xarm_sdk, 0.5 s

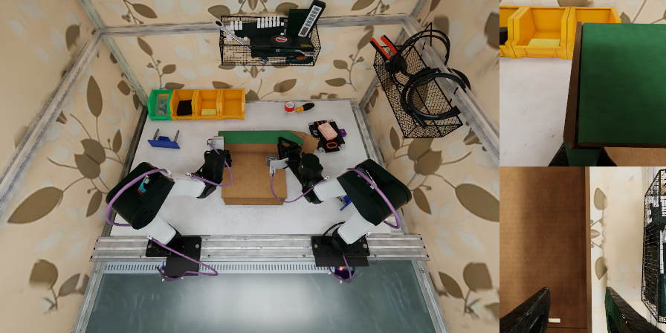R 366 -101 166, 89 44 -5, 6 -2 100, 37. L 381 144 115, 94 -1 -35, -1 -100 0, 8. Camera -114 -4 840, 49 3 -87, 0 -100 -4
right.set_servo_cartesian([365.9, -101.5, 166.0, 92.6, -2.3, 116.3])
right.set_gripper_position(340)
left.set_servo_cartesian([380.8, 144.1, 115.1, -179.2, -69.7, -1.3])
left.set_gripper_position(77)

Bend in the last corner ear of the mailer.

right.set_servo_cartesian([374.0, -168.0, 161.1, 100.5, -18.3, 110.3])
right.set_gripper_position(330)
left.set_servo_cartesian([379.8, 145.2, 113.0, -179.2, -69.7, -1.3])
left.set_gripper_position(0)
